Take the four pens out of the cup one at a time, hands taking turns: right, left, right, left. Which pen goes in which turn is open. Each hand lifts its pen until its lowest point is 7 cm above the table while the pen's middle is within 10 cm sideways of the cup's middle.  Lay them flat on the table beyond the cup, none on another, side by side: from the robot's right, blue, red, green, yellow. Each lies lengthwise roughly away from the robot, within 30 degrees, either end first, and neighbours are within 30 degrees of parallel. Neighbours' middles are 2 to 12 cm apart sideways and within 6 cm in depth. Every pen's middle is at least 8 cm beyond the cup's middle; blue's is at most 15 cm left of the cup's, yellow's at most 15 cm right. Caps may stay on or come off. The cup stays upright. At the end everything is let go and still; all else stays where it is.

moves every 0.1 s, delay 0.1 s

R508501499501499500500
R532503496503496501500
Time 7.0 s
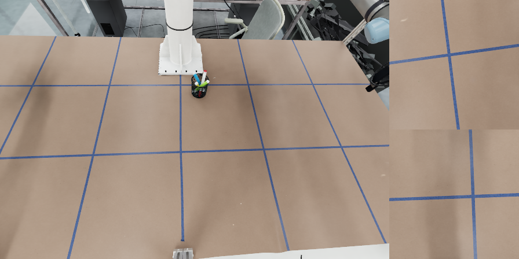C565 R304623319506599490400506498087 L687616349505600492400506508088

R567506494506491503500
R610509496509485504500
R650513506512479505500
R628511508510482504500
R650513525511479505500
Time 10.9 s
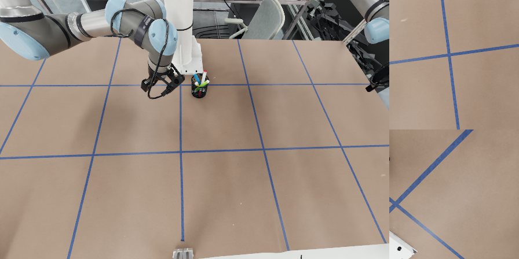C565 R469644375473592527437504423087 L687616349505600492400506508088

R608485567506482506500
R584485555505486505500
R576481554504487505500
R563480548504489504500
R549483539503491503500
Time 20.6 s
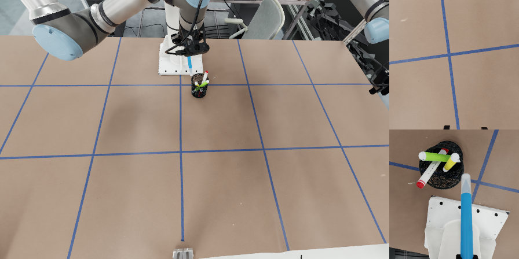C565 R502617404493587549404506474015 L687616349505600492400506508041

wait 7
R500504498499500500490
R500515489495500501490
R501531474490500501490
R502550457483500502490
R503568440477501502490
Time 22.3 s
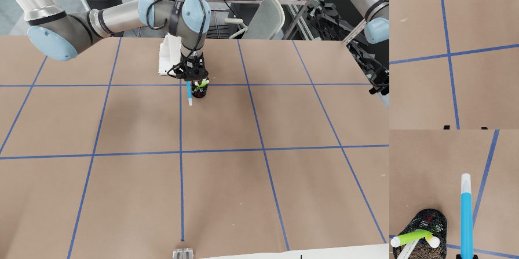C565 R502642379493598518403497476015 L687616349505600492400506508041

R498575406463507495490
R495573401461509494490
R492566404461510492490
R489555412464510491490
R487544424468510491490
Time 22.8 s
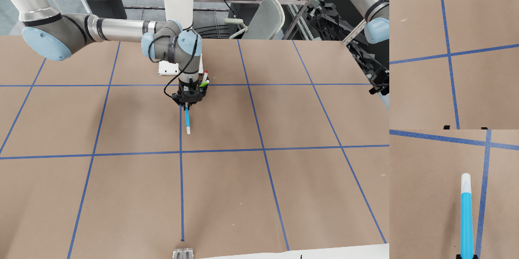C565 R502664351497598481401494485015 L687616349505600492400506508041

R487533439473508492490
R490523456480506494490
R493514473487504496490
R496508485493502498490
R498505493497501499490
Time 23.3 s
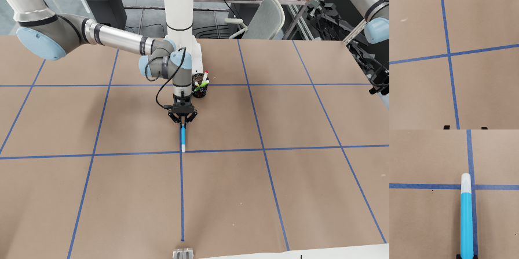C565 R499673333502590456400499494015 L687616349505600492400506508041

R499503498
R500502500
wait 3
R500502500
R500503500
R500504500
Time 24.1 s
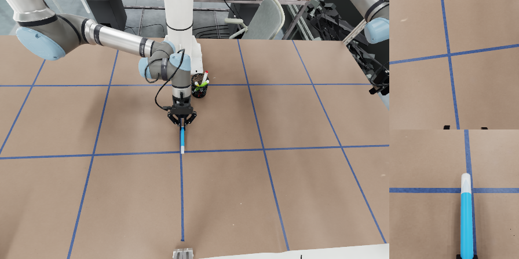C565 R498674332502589454400500495015 L687616349505600492400506508041

R500504501
R500504501
R501504501
R501504501
R500504501
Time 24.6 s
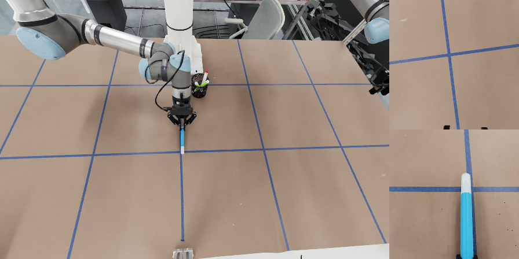C565 R498675332502589454400500495015 L687616349505600492400506508041

R501504500
R501504500
R501503500
R501502501
hold
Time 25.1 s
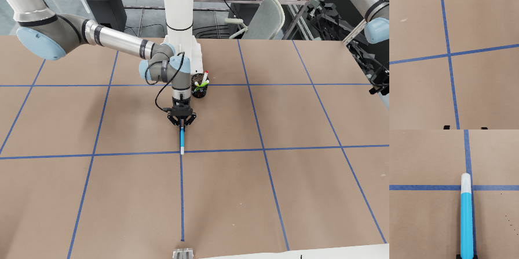C565 R498677332502589454400500495015 L687616349505600492400506508041

hold
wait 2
R501499500500500500525
R501498500500500500525
R501493501500500500525
R501488502500500500525
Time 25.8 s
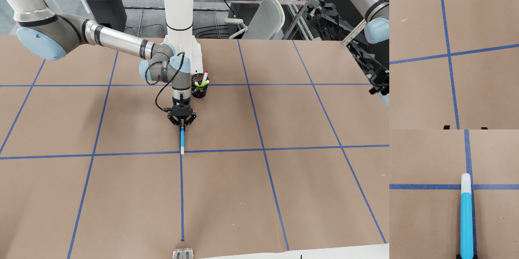C565 R498677332502589454400500495020 L687616349505600492400506508041

R501484503502500500515
R500482504505500500500
R498482505509500500500
R496481504513500501500
R495481505516500501500
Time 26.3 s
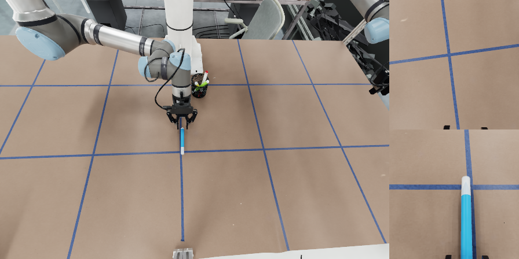C565 R498673333502591458400500495040 L687616349505600492400506508041

R494481505518500501500
R495485504514500500500
R496488502510500500500
R498492501506500500500
R499495500
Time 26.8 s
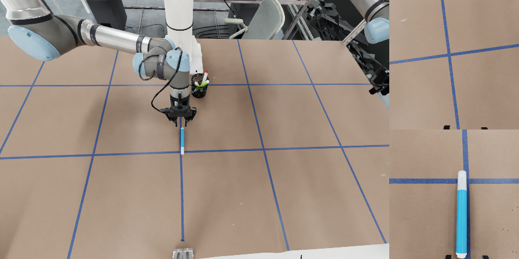C565 R496669335501596472400500495040 L687616349505600492400506508041

R500496499
R500497499
R500497498
R500498498
R500498499
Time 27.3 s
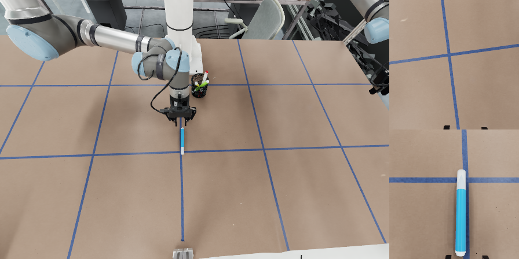C565 R496668335501597474400500495040 L687616349505600492400506508041

R501499499
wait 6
R494499501500502500500
R481493503502507499500
R462484508504515497500
R438474515508524496500
R416462524510532495500
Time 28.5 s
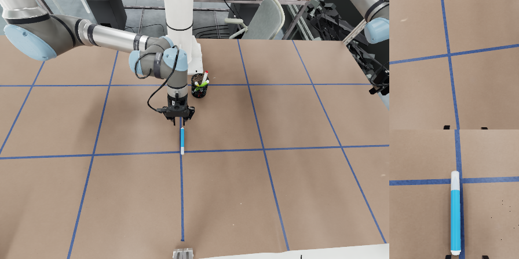C565 R493666336501597475400501500040 L687616349505600492400506508041

R399450533513539494500
R389440543514544494500
R412451536511535495500
R411446542511537496500
R414444546511537497500
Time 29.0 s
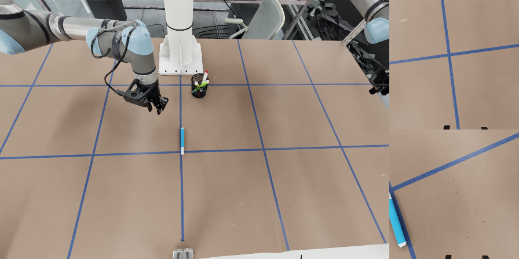C565 R465652344499599487407504537040 L687616349505600492400506508041

R415441549511537497500
R423444548511534498500
R439455540508527498500
R459469528506518499500
R476482517503511499500
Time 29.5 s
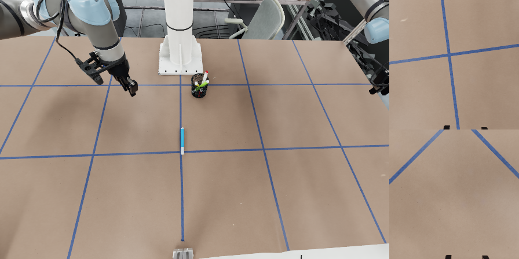C565 R442636357500600498426501567040 L687616349505600492400506508041

R487491510502506500500
R493496505
R496498503
R498499502
R499499501
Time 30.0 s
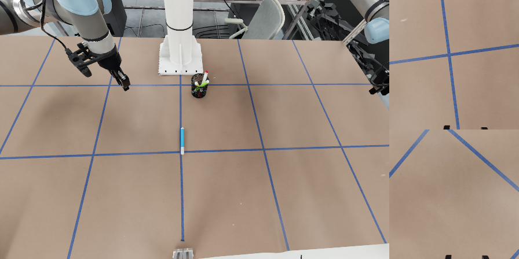C565 R438633360500600500431500572040 L687616349505600492400506508041

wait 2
L499500499500501500500
L495502497500504499500
L489504493501509497500
L481507489502516495500
L471509484503523493500
L462512480503530492500
L452515476504537490500
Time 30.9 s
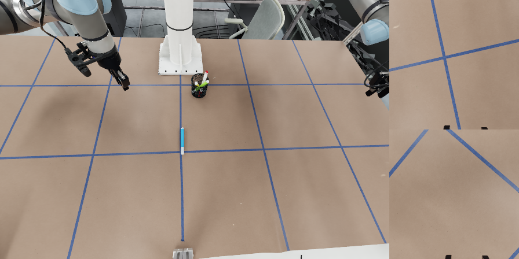C565 R438632361500600500431500573040 L683618347508599492402509520041

L442519474505543489500
L432522473506548488500
L421524473506553488500
L411527474507558487500
L401529476507562487500
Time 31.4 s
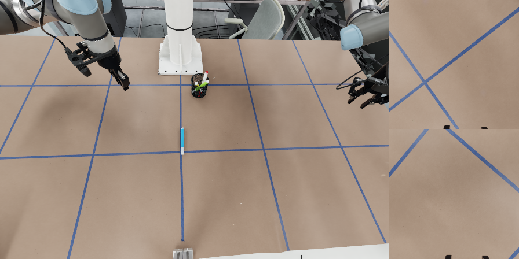C565 R438632361500600500431500573040 L665624339516598492423517561041

L391530480507565487500
L382531486507568487500
L373532493507570487500
L401524497505554490500
L396523503505554491500
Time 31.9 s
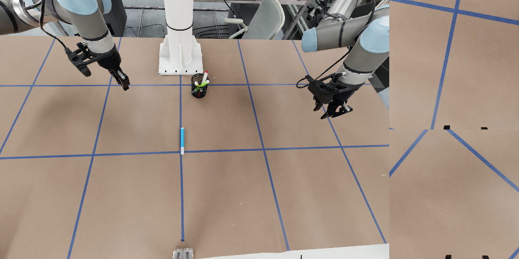C565 R438632361500600500431500573040 L633633333522597486481518597041

L390523510505556491500
L376523517505561491500
L400518516503549493500
L393517523503552493500
L388515530502553493500
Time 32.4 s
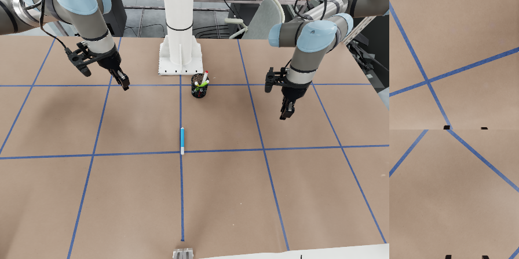C565 R438632361500600500431500573040 L600640336521595478539512591041

L378514539502558493500
L402510533501546494500
L399507540501547495500
L398505545500548495500
L392502553500551495500
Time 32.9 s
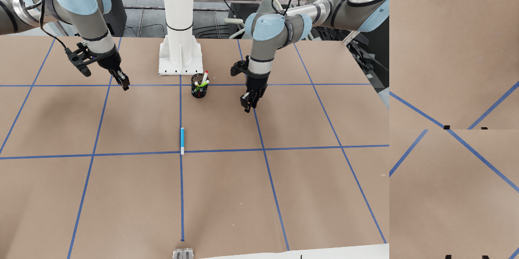C565 R438632361500600500431500573040 L569644346514595471580506559041

L389499559499552495500
L392496563498551496500
L399493564498547497500
L409490562497543497500
L419489558497538498500
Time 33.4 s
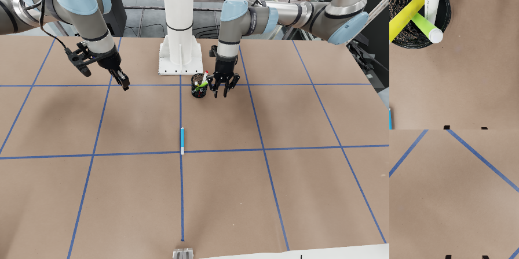C565 R438632361500600500431500573040 L537644363502594466599502511041

L431488552497533498500
L443488545497528499500
L455490537498522499500
L468492527498516500500
L480494517499510500500
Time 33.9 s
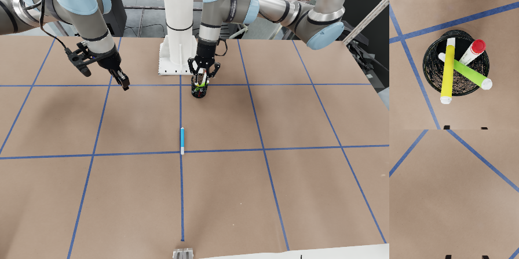C565 R438632361500600500431500573040 L517642377492593464597500478041

L489496510499506500500
L494497505
L496498502
L498498501
L498499500
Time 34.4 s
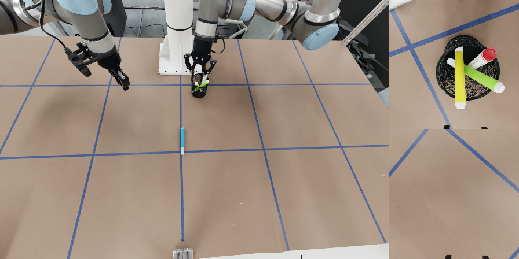C565 R438632361500600500431500573040 L513641381490593464596500471041

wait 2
L499503503
L500507505500499500500
L500508505
L501511506
L501512506501498500500
L501512506
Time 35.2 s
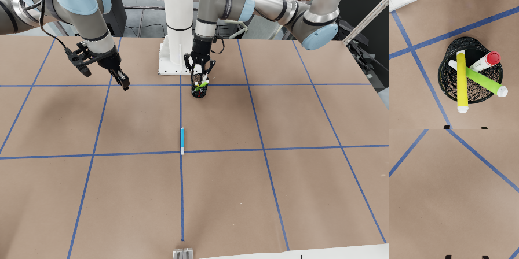C565 R438632361500600500431500573040 L513642382489593464596500471041

L501512506
L501512505
L501512504
L500511504500499500500
L500510503
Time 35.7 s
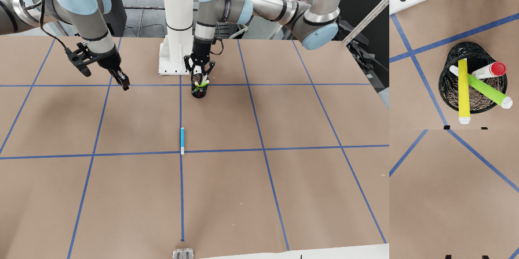C565 R438632361500600500431500573040 L513645383490593465596500473041

L500510502
L501509502
L501508501
L501508501
L501507501
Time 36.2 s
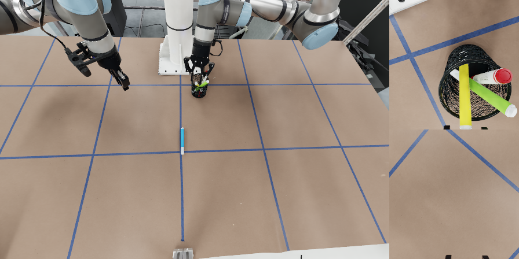C565 R438632361500600500431500573040 L513648384490593464596500473041

L501506501
L501505501
L501505501
L501505501
L500505500
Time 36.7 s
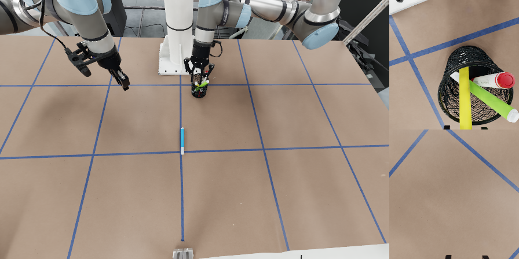C565 R438632361500600500431500573040 L513649384490593464596500473041

L500505500
L500505500
L501505500
L501505500
L501505501
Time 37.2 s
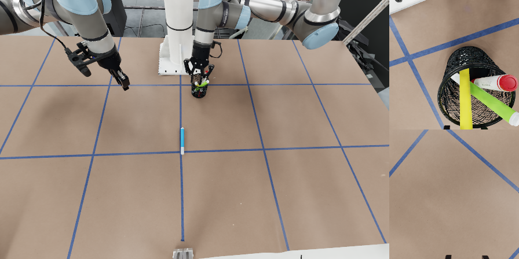C565 R438632361500600500431500573040 L513651384490593464596500473041

L501505501
L501504501
L500503500
L500503500
L500502500
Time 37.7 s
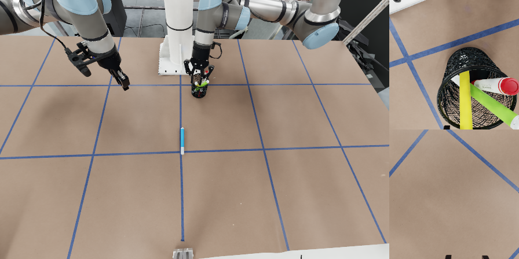C565 R438632361500600500431500573040 L513652384490593464596500473041

hold
hold
hold
L500500500500499500460
L500500500500499500460
L500500500500499500460
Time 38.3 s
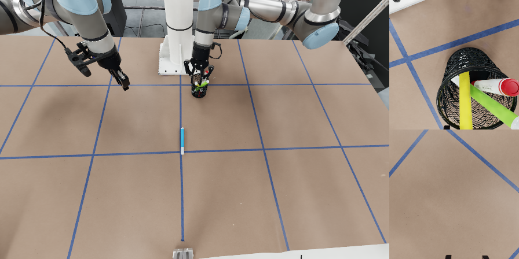C565 R438632361500600500431500573040 L513652384490593464596500473041

hold
L500500500500500500473
L500499500500500500485
L500495497500500500485
L499490495500500500485
L498485492
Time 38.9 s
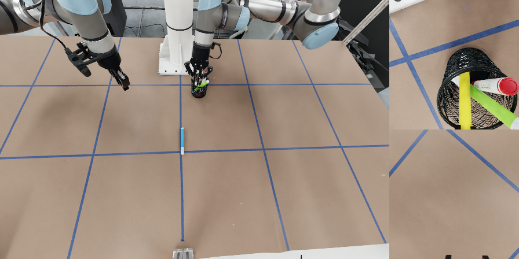C565 R438632361500600500431500573040 L513652384490593464597500474015

L497481490
L497479489
L497478489
L497478488
L497477488
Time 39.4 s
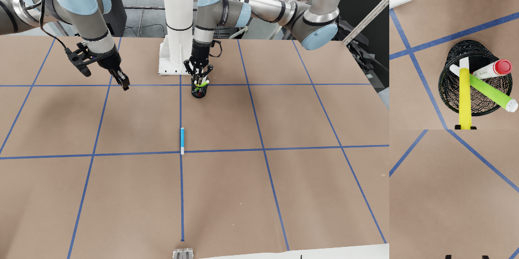C565 R438632361500600500431500573040 L512647382491593464597500474015

L497477488
L497477488
L497477488
L497477488
L497477489500499500490
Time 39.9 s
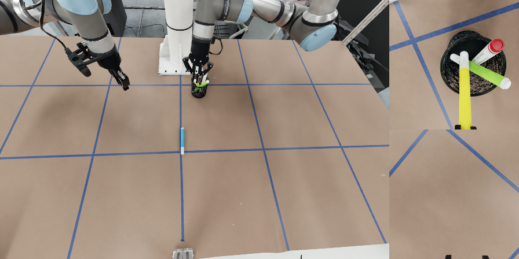C565 R438632361500600500431500573040 L511641378491593464597500474015

L497477489
L498476490503491499490
L498476491505485499490
L499475493506478499490
L499475495507474499490
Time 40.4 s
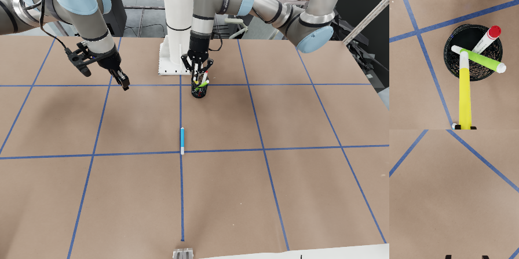C565 R438632361500600500431500573040 L510634375493594466598500480015

L500475497508472500490
L500475499508471500490
L501475500508471501490
L501475500508470501490
L501481500506477501490
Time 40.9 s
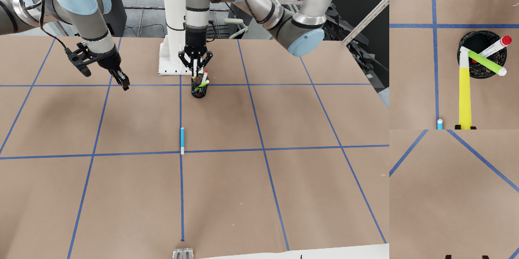C565 R438632361500600500431500573040 L510627374502596473600500509015

L501487500504484501490
L501492499502491500490
L500496499501496500490
L500498499
hold
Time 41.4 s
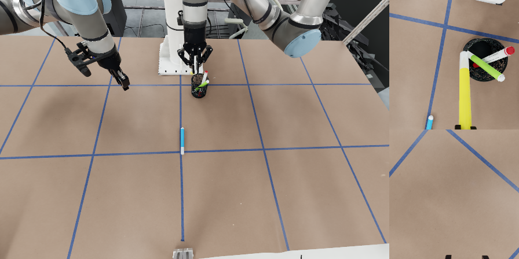C565 R438632361500600500431500573040 L510623375506597477597500525015

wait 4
L500501499500498501490
L500503497499496501490
L500505496499492502490
L501508494498489503490
L502510491497485504490
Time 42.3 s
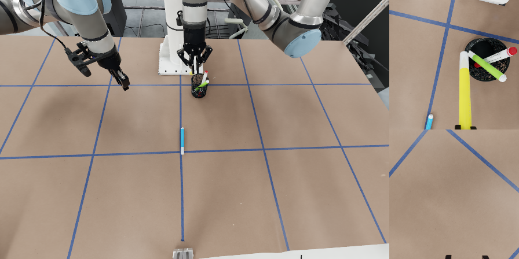C565 R438632361500600500431500573040 L510623374506597477596501528015

L503513489497482505490
L503515487496479505490
L503517486496476506490
L504519484495473507490
L505521483494470508490
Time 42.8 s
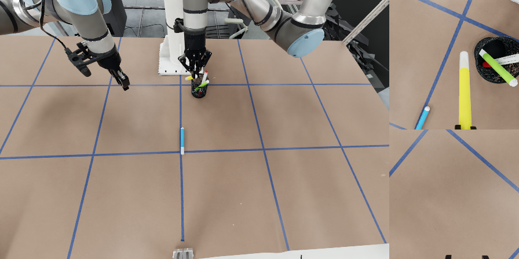C565 R438632361500600500431500573040 L511627371505597475589507546015

L506523481494467509490
L507525480494465510490
L508526479493463511490
L509527478493462513490
L510528477493460514490
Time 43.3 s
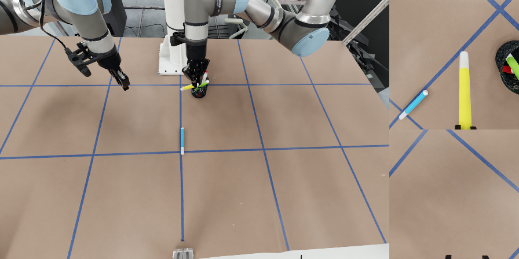C565 R438632361500600500431500573040 L512633365505596471567518572015

L511529477493459514490
L513530476493458515490
L514531476492457516490
L516531476492457517490
L518532476492456518490
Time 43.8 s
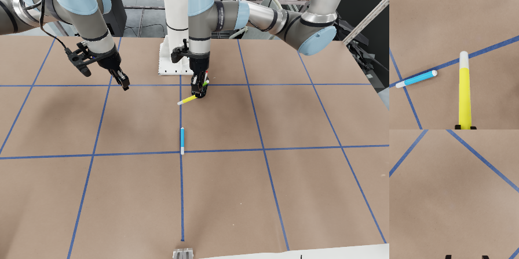C565 R438632361500600500431500573040 L515642358504594466527532591015

L519532476492456518490
L520531476492455519490
L522531476492456519490
L523531477492456520490
L524530478492457520490
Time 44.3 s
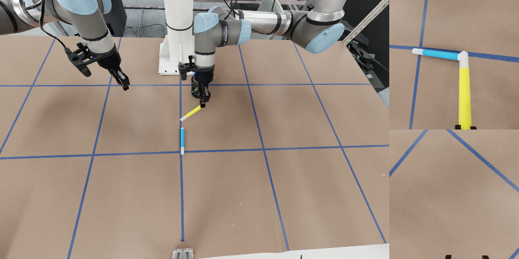C565 R438632361500600500431500573040 L520651351504592460477540589015

L525529478492457521490
L525528479493458521490
L526527480493459521490
L526526481493461521490
L527525482493462521490
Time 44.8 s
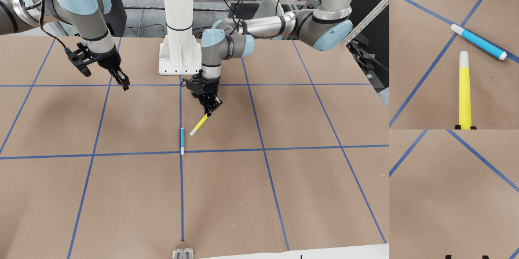C565 R438632361500600500431500573040 L528660344503589454434536566015

L527524483493464520490
L526523484493466520490
L526521485494468519490
L525520486494470518490
L524518487495472517490
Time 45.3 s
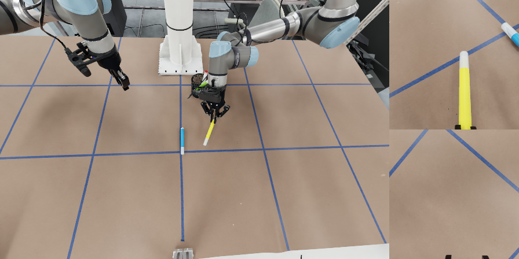C565 R438632361500600500431500573040 L535667339503586449409523534015

L523516489495474516490
L521514490496476515490
L519512491496479513490
L517511493497482511490
L514509494497485509490
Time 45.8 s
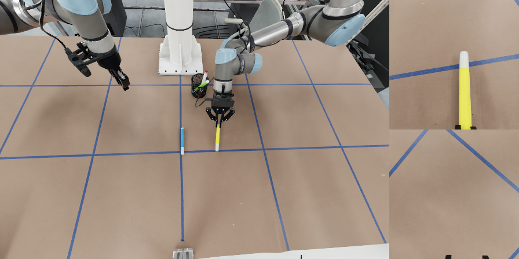C565 R438632361500600500431500573040 L541671336503584446401508507015

L511507495498488507490
L509505497498492505490
L506503498499495504490
L504502499499497502490
L503501500
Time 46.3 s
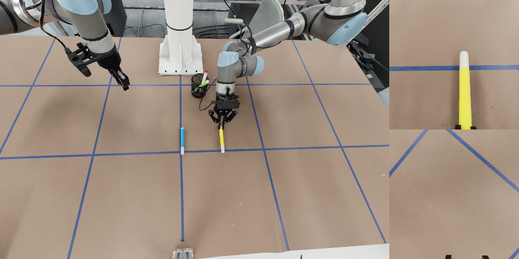C565 R438632361500600500431500573040 L544673334503583445400501496015

L502501500
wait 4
L501502501
L500503501
L500504501
L500504501
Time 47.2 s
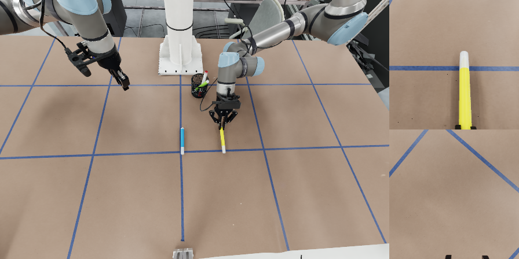C565 R438632361500600500431500573040 L545674334503583444400500495015

L500504500
L499504500
L499504500
L499504500
L498504501
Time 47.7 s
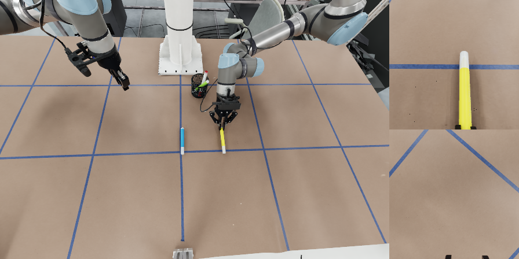C565 R438632361500600500431500573040 L545675334503583444400500495015

L498504501
L498503501
L498502500
hold
hold
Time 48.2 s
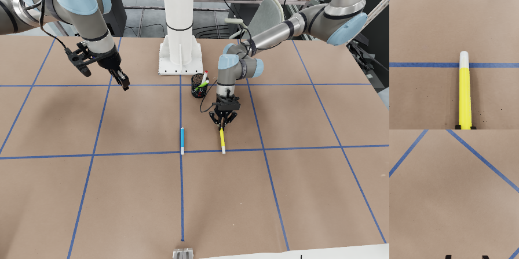C565 R438632361500600500431500573040 L545676334503583444400500495015

hold
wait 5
L500499501500500500526
L500499501500500500526
L500494502500500500526
L500489503500500500526
